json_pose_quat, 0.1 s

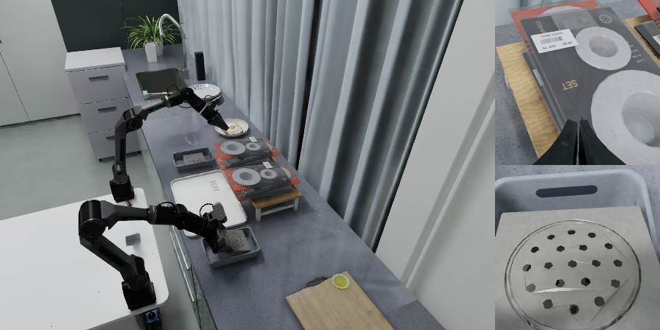R 313 -303 82, 67 -5 -74, -9 -100 -1, 100. L 494 194 232, 62 -49 -62, -44 -86 25, 0. Camera 84 -1063 977, 31 75 -59, 92 -38 0
{"right": {"position": [0.313, -0.303, 0.082], "rotation": [0.013, 0.932, -0.042, 0.360], "gripper": 0.100}, "left": {"position": [0.494, 0.194, 0.232], "rotation": [0.209, 0.885, -0.155, 0.385], "gripper": 0.000}}

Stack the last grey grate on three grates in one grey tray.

{"right": {"position": [0.309, -0.303, 0.077], "rotation": [0.018, 0.925, -0.034, 0.379], "gripper": 0.086}}
